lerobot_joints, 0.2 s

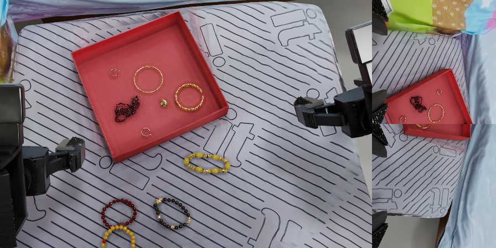R joints -32 -73 51 -131 -105 33 -59, 410 -248 173, 58 1 -82, 15 -98 9, 82. L joints -36 72 -55 -132 105 32 60, 408 239 172, 57 0 -82, -14 -98 -10, 82. Camera 160 40 869, 31 -6 -95, -18 -98 0
{"right_j1.pos": -32.3, "right_j2.pos": -73.0, "right_j3.pos": 50.6, "right_j4.pos": -131.5, "right_j5.pos": -105.1, "right_j6.pos": 33.3, "right_j7.pos": -58.9, "right_grip.pos": 100, "left_j1.pos": -36.2, "left_j2.pos": 72.3, "left_j3.pos": -54.9, "left_j4.pos": -131.7, "left_j5.pos": 105.2, "left_j6.pos": 32.3, "left_j7.pos": 60.5, "left_grip.pos": 100}

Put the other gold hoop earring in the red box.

{"done": true}
